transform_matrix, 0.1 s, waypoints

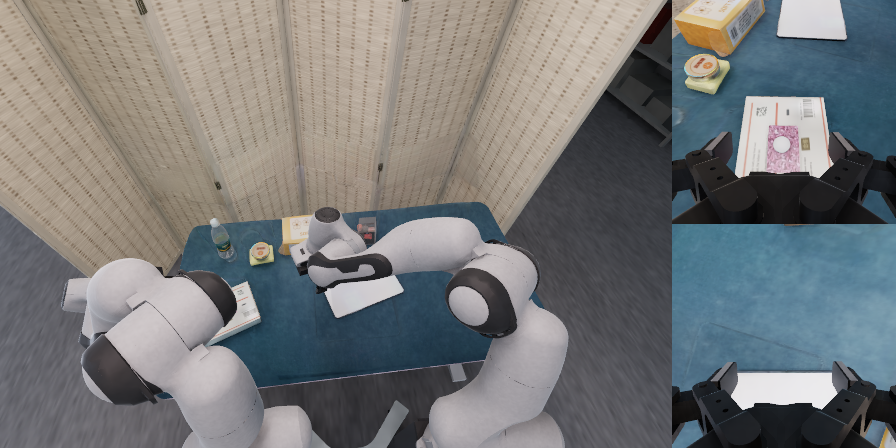R 472 126 154, -6 16 -99, 94 35 1, 85. L 411 499 187, 29 -65 -71, -91 -41 0, 85. Camera -63 80 1121, 63 -3 -78, -5 -100 0
right matrix: -0.350 0.935 -0.056 0.472 0.921 0.354 0.162 0.126 0.171 0.005 -0.985 0.154; gripper: 0.085
left matrix: 0.287 -0.913 0.289 0.411 -0.645 -0.407 -0.646 0.499 0.708 -0.001 -0.706 0.187; gripper: 0.085

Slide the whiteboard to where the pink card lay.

done
